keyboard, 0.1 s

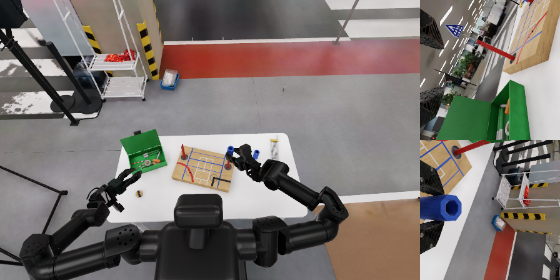R 111 1079 624, -42 51 75, 87 0 49, 36. L -406 1101 525, 54 25 81, -81 41 42, 57. Camera 1327, 0 84 55, 100 1 0

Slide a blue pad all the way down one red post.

R> a2 w1 q1 x36
